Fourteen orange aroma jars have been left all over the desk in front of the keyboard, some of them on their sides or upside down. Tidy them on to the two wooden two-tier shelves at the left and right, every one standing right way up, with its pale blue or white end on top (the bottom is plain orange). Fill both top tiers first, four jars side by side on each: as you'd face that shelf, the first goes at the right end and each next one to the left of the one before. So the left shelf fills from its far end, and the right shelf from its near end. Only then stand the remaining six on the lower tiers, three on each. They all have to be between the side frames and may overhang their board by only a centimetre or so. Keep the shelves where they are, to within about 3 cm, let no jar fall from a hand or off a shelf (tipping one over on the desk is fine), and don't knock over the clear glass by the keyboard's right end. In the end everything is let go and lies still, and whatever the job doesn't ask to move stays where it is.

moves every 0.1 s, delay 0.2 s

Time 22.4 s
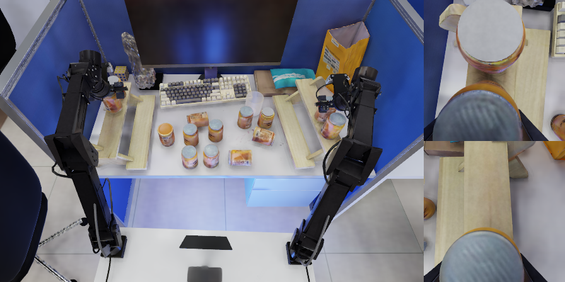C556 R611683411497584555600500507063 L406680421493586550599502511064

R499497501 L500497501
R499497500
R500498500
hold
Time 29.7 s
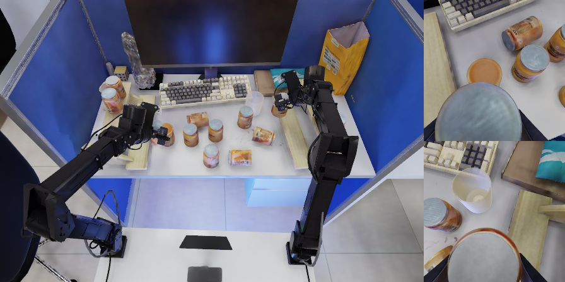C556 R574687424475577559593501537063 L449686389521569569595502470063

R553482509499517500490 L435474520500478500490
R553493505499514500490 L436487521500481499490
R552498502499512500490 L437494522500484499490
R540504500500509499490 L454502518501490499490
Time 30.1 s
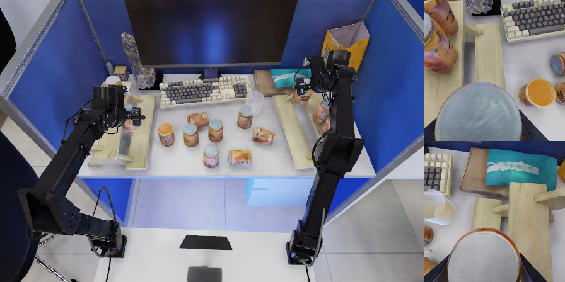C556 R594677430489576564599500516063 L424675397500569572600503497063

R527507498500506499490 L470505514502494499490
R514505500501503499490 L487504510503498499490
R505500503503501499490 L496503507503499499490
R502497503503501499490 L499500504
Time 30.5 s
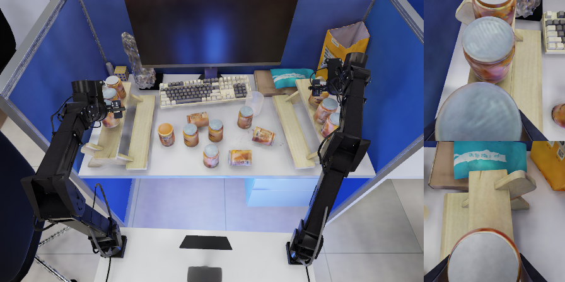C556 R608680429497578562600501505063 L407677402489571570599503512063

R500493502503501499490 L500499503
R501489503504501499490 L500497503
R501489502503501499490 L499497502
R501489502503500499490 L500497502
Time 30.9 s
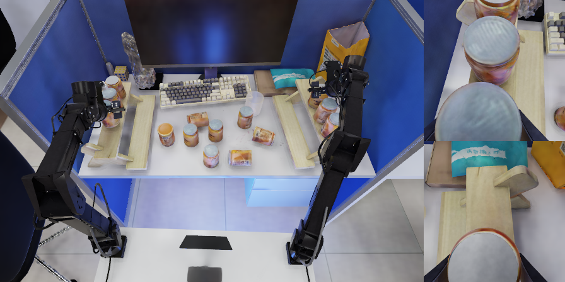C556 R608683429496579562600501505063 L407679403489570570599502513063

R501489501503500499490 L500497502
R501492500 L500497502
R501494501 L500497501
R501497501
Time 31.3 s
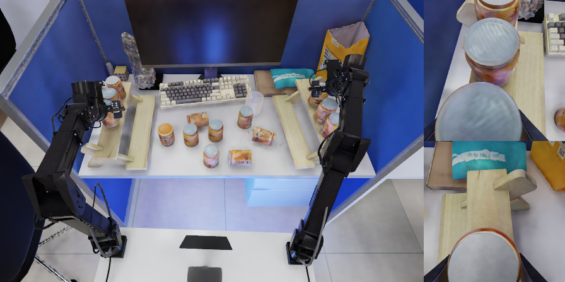C556 R608681430497578563600501505063 L406678404489570571599502513063

hold
hold
hold
hold
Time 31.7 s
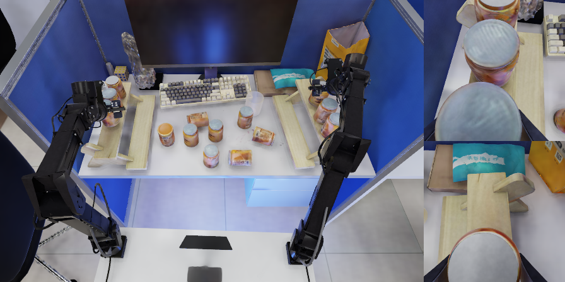C556 R608680430497577564600500504063 L406678404489569571599502513063

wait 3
R500506497 L500505500
R501511494 L500511501
R501510495 L500513500
R501505499 L500512499
R499501501501500500517 L500507500499500500518
R499500500500500500517 L500504500499500500518
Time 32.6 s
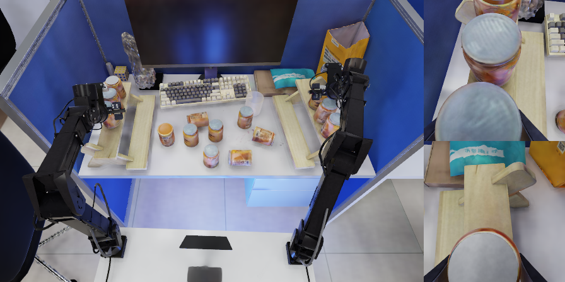C556 R609684428497578563600501504063 L406681404489569572599502513063

R499500499500500500514 L500502499499500500515
R498503497 L501506496
R498497493 L502505487496502499500
R498491490 L504503478496504499500
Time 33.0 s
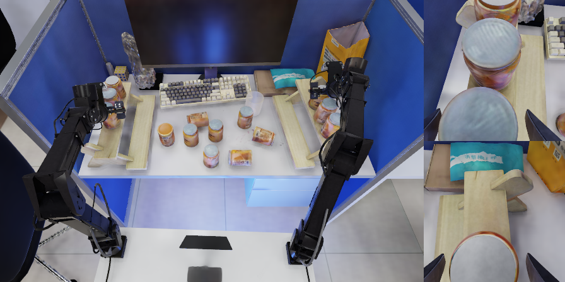C556 R609682429498576565600499504079 L406680405489567573599502513080

R496478487499499500500 L510508464496507500500
R494470485501498500500 L515515454496510501500
R486477487501497500500 L526520457496514501506
R480487489500497501500 L534521465496517500506
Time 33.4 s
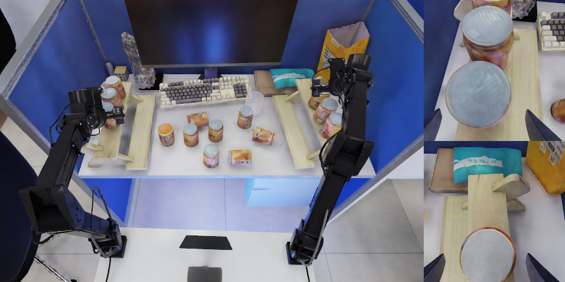C556 R608675427498575566600499504079 L408679396493567574600501508080

R466502491501496501506 L550524473496523500506
R453510493502495502506 L561525476496527501500
R443517497505494501505 L567525481497529501500
R441523499506495501500 L569524485498528501500
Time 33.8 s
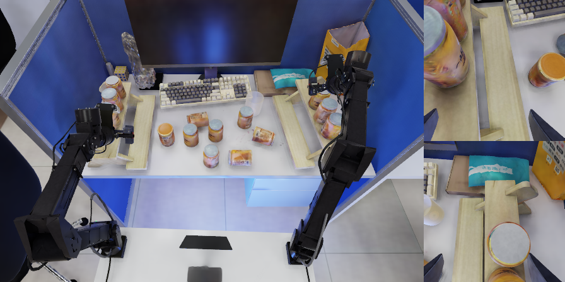C556 R599670423494572569600499510083 L423684384511568573599501484087

R443532499506496501500 L569524487498526501500
R445535500506497501500 L569524488498524501500
R448538500506498501500 L569524489498520501500
R450539499505499501500 L569523489498517501500
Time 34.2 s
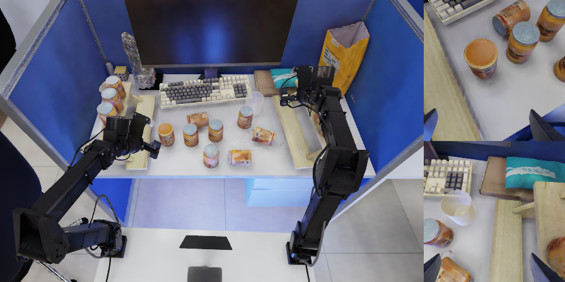C556 R575680421486567572598500519086 L451691379536568564587502450088

R451541499504500501500 L567524490498511501500
R452541499503501501500 L566522491498507501500
R461536499 L556518494499503501500
R470532498 L545515496
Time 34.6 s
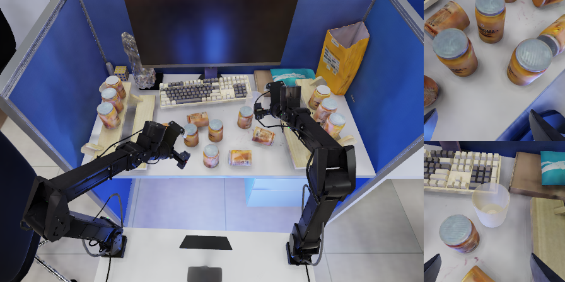C556 R557693420482563575597500523086 L475698375548569554574501433088

R483522499 L528512498499499501500
R491517500 L517510498
R497512499 L506508499
R502510499 L500507498
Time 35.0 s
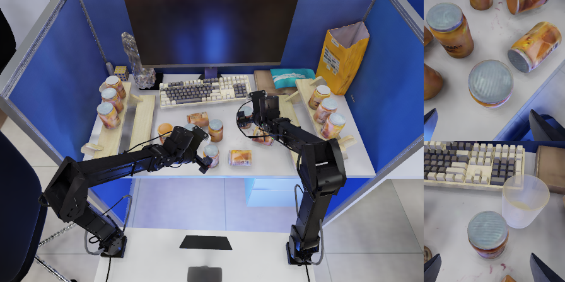C556 R541703419480561577597501524086 L495703374551568552571500430088

R503509498 L498507498
R503509498 L498507498
R503509498 L498507498
R503509498 L498507498
R502507498 L498506498
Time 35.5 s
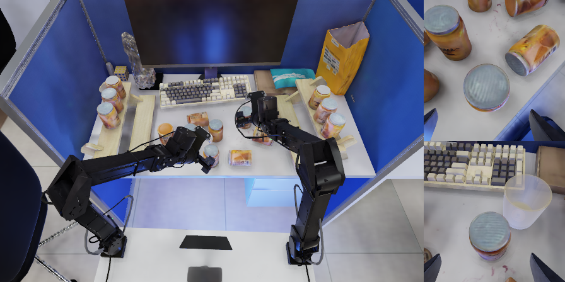C556 R541704419481561577597501523086 L497703374551568553571500430088

R501504499 L498505498
R501502499 L498504498
R501502499 L499503499
L499502499
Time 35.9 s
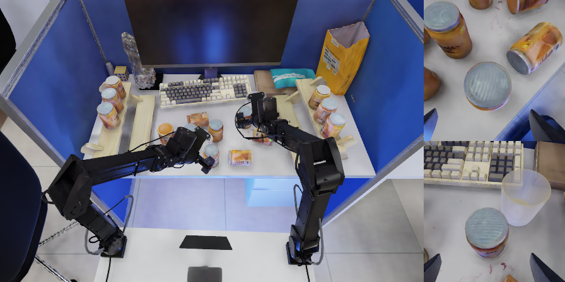C556 R542705419482562577597500522086 L496704374550569552572501430088

hold
hold
hold
hold
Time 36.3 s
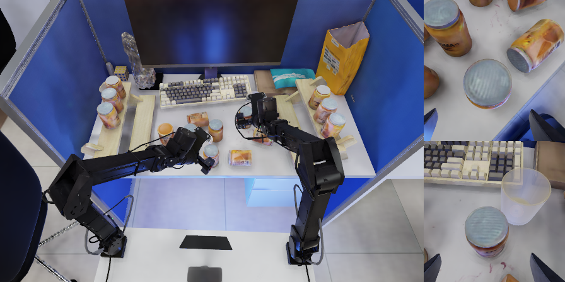C556 R542706419482562576598500522086 L496704373550569552572501430088

R498506508 L505507505
R496512516 L510514510
R494516522 L516518515
R494514526 L519516518
R495510523 L516511516503501498500
R496506517 L512507513502501498500
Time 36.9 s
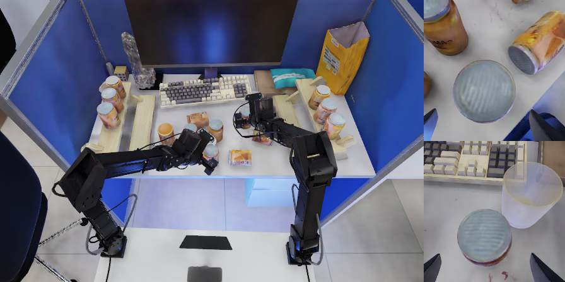C556 R540712424483564575598500522086 L499712376549571551572501430088

R497501511503499500489 L509501510502500498489
R498498507502499500489 L506499506502500498489
R498496505502499501460 L504498503501500499460
R498496503502499501460 L503497503501500499460
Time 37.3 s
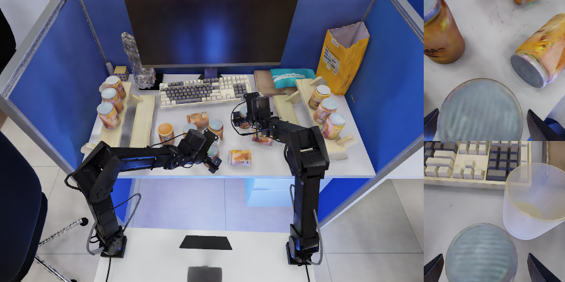C556 R539716429483563575598500522079 L503716380549570551572501430081

R498497502501499500460 L502497503501500499460
R499497502501500500460 L501498502501501499460
R499497502501500500460 L502497502501501499460
R499497502 L502497502
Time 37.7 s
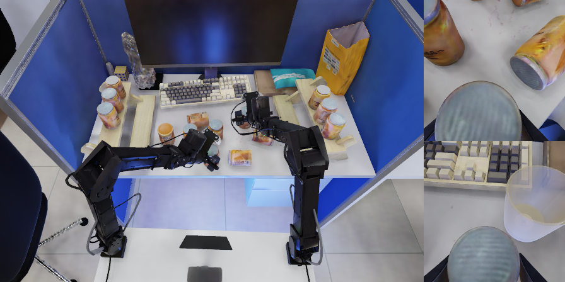C556 R539716430482563576597500522063 L503716380549570552572501430064

R499497502 L501497502
R500497502 L501497502
R500487499 L498488502501499499490
R499477497 L494478502501497499490
R501462487501501502490 L475466502501493499490
R503447481502501503490 L459459503501490499490
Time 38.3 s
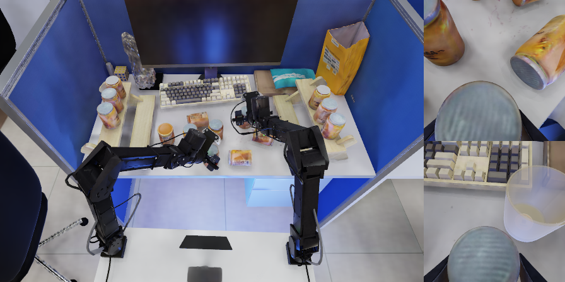C556 R539715429483564575597500522063 L502715380549571551571501430064

R509447483502502502490 L443461503501485500490
R515457487 L435466500499483501490
R528461496500502500490 L432468499499481501490
R541455506501503500490 L432468500499480500490
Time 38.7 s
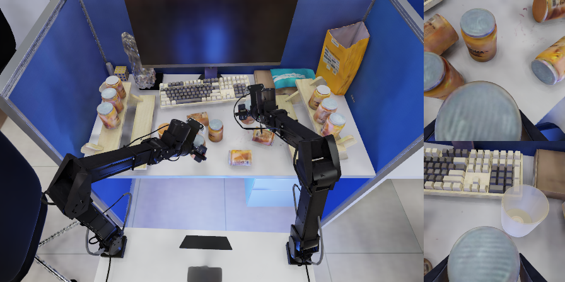C556 R541699423483563575598502521063 L487700381542569559580501440064

R551452517502503499490 L433469500499478500490
R554455522502502499490 L432470499499478500490
R554466527502501499490 L432469500500477500490
R554475529500501499490 L431470501500477500490
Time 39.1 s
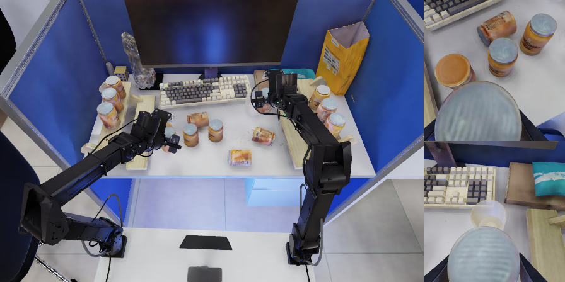C556 R558683428487563577599501515063 L461687382525570567593501464064

R553482530500500499490 L430475502500478500490
R553484528501500500490 L429479502500479500490
R554495523 L432487504500482500490
R555503518 L435494506500486500490
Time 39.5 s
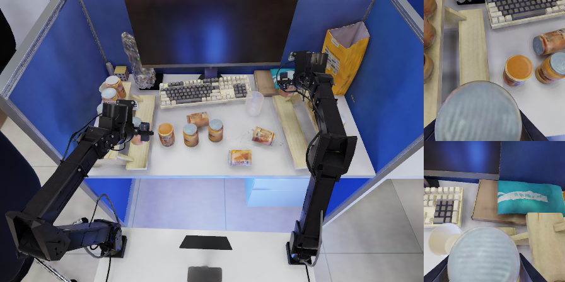C556 R581674440491563578599500511063 L433677383504569572600501493064

R545508511 L451502506500491500490
R535509507 L467506506501494500490
R518502504502497500490 L485505506502498499490
R507498503503496500490 L494505504502499499490
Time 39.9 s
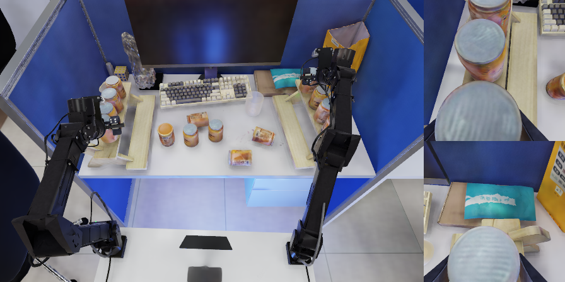C556 R603678447493563577600500509063 L409676384489570570599502514064

R498493502503496500490 L500502503
R496493502503497500490 L501499502
R496492502502498500490 L501498502
R496492502 L501498502
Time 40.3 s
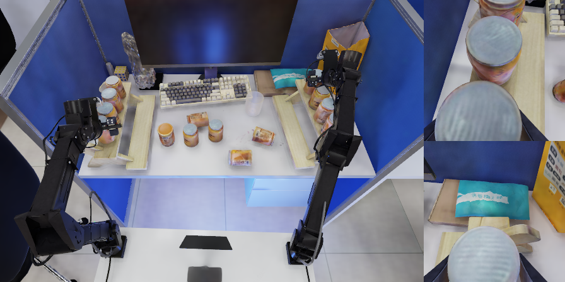C556 R607680448492563577599500511063 L407679385488570570599501515064

R496492501 L501498501
R497494500 L501498501
R497495500 L501498501
R498495500
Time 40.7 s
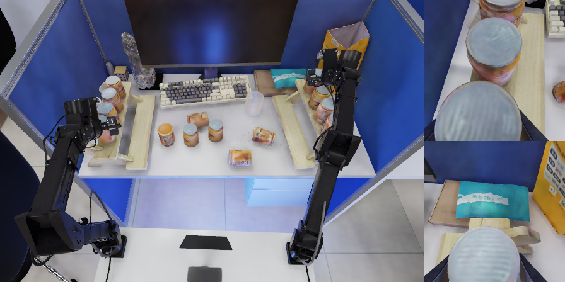C556 R607679448491563577599500511063 L407679385488570571599501515064

R499494500
R500494500
R500495501
R500496501
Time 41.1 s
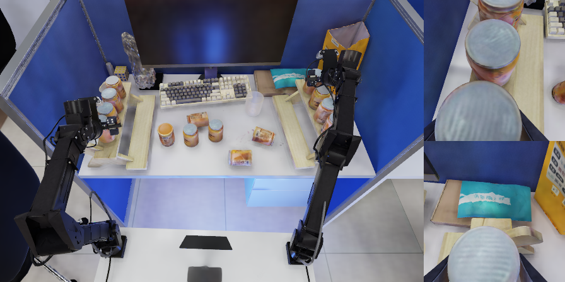C556 R606679448490563577599501512063 L407678385488569571599501515064

hold
hold
hold
hold
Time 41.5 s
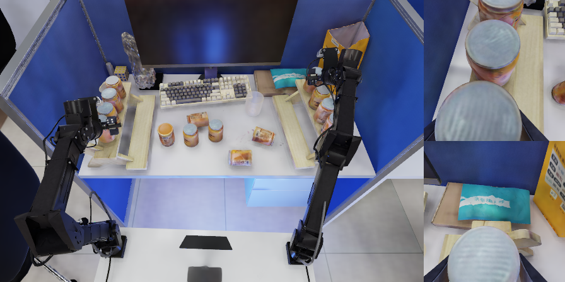C556 R606678448490562578599500512063 L407678385489569571599501515064

hold
hold
R500502499
R500502499
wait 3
R501505496 L500506500
R501510493 L500512500
R502509496 L500512500
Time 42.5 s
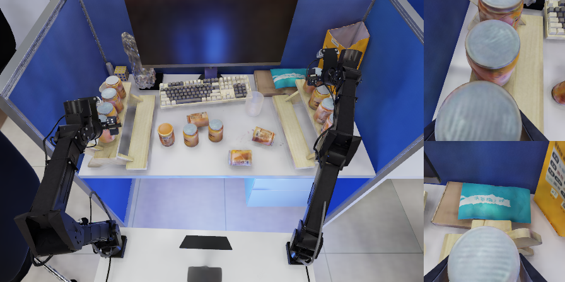C556 R606678448490562578599500512063 L407678385489569571599501515064

R501505500 L500508501
R501502501501500500517 L499503501500500500518
R500501500500500500517 L500501500500500500518
R500502499500500500514 L500501499499500500515
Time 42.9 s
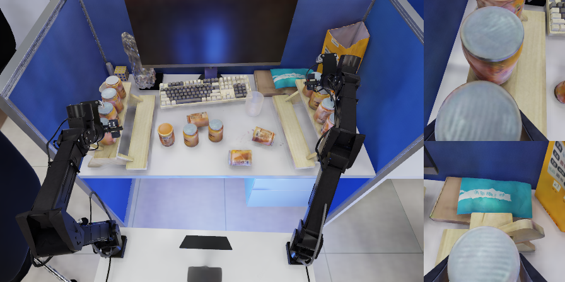C556 R606682446490562578599500512064 L407682385489569571599501515064

R501506498 L500503497
R502501492496504502500 L501502490
R502495486494507504500 L502501483497499500500
R501482476492514508500 L507506472496499500500
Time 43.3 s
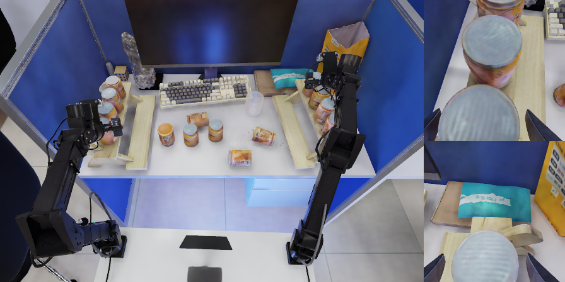C556 R606680447490560579599500513079 L407681386488567573599501515080

R499473468491520511500 L510514464495498500500
R492478467489526514506 L513518468494498500500
R486488469488528516506 L516518476495497500500
R477504470486534521506 L524520486495497500505
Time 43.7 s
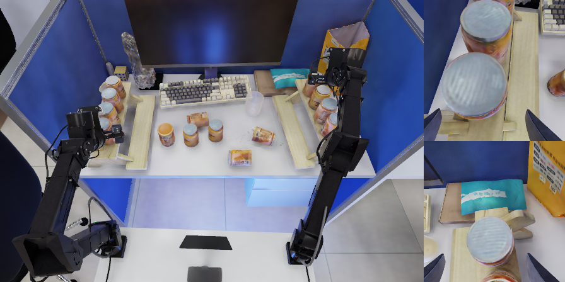C556 R606672440496564577600507500079 L410679378489566574599500515080

R473512469484539525500 L530521492495497500505
R472520469484542527500 L540523502496497500506
R472526469483543528500 L546524509497496501500
R473532471483543527500 L549523514498496501500
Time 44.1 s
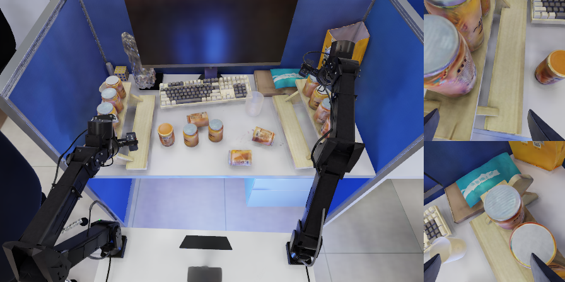C556 R595666429508576565584530455087 L423685374489568573599500515085

R474536472482544527500 L549521516498495501500
R473543473481543526500 L549518519499495501500
R473545472481542526500 L548518520500496501500
R472549472481540524500 L548518520500496502500
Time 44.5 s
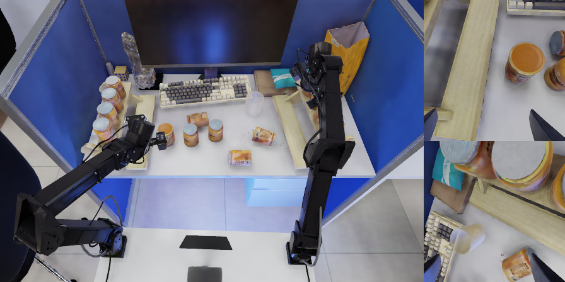C556 R582674421507589546538540417087 L445692380489569571599500515088

R471552472482538523500 L549518520499497502500
R471555473485531519500 L547517519499497502500
R470555475489525515500 L544517518499497503500
R476549481493517510500 L533515514499497504500
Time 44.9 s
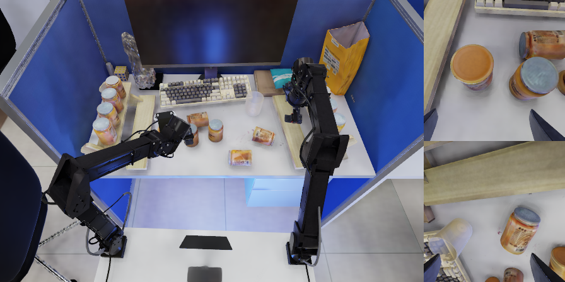C556 R572691412495597524484523404087 L467699389489569571599498516088

R482542485495511505500 L523514510499498504500
R490528490497506502500 L511510505498498504500
R495519492498504500500 L505508502498498504500
R499510493498502499500 L498506499498498505500
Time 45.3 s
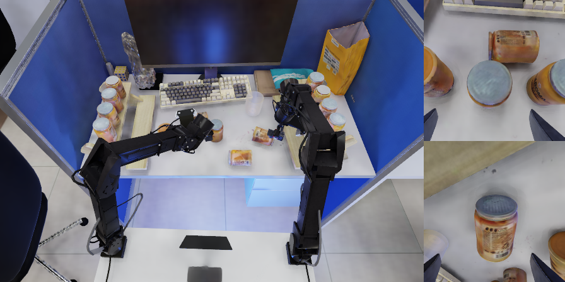C556 R562708405486597519464513408087 L482703395490569572598497517088

R501507494497501499500 L494506498498498505500
R502506493496501499500 L492505497499499505500
R502506493496501499500 L492505497499499505500
R502506493496501498500 L492505497498499505500
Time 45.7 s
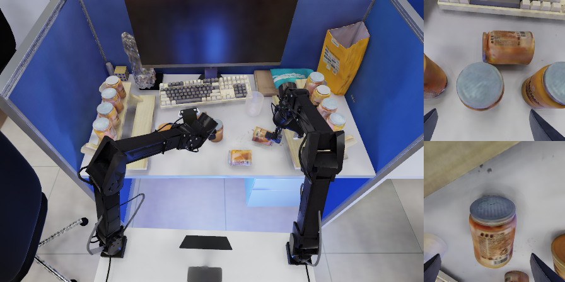C556 R561710405486597520462514409087 L484703396489569572598496518088

R502506493496501498500 L492504497498499505500
R502506494497501498500 L494504498499499504500
R502505495 L497503499
R501503497 L498502499
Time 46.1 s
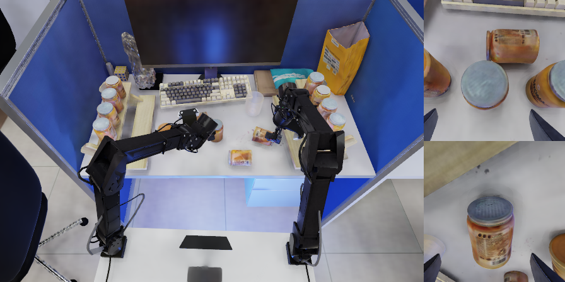C556 R562710405486597519461512409087 L483704396487569571598499519088

L499502499
hold
hold
hold
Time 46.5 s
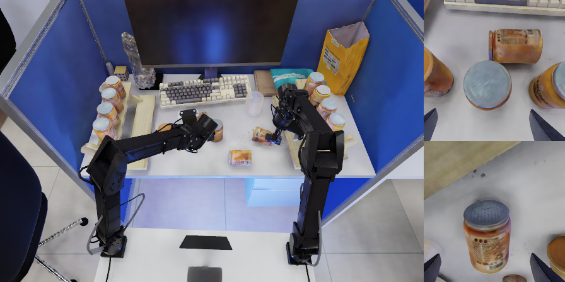C556 R562711404488598518461512409087 L482704396485569571598501520088

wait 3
R499510502 L499507507
R498520504 L498514514
R497528507500499500500 L497519521
R497530509 L497520524
R497524508 L500516519
R497518507 L502511515
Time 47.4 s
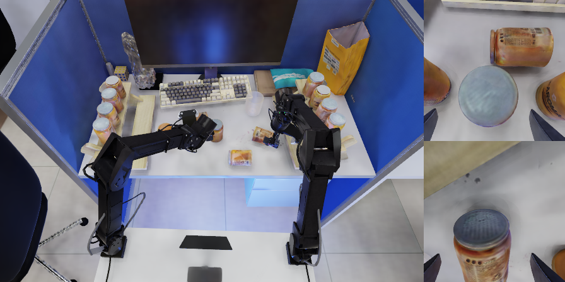C556 R561719404488598516461510408087 L481711401483569570598503520088

R498509506501500500489 L503504510500502498489
R499505504501500500489 L504501507500502498489
R500502502501500500460 L504499504501501498460
R500501503501500500460 L504498503501501498460
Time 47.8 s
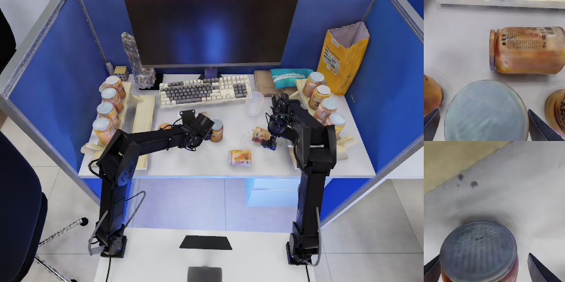C556 R560725406488598516462510408080 L480715405484570570598503520081

R500501501500500501460 L502498502500501499460
R500500501500500501460 L502499502500501499460
R499500501500500500460 L502499502500501499460
L502499502
